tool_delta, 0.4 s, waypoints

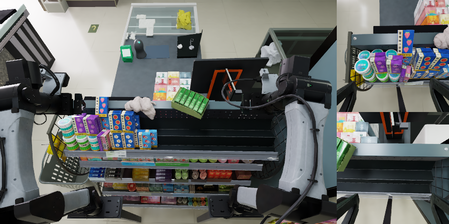R 299 529 362, -2 89 45, 100 2 0, 98. L -356 514 366, -1 85 53, 100 1 0, 98. Camera 825, -1 84 54, 100 2 0

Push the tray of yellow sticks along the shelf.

R500500500 L492504494497496501501
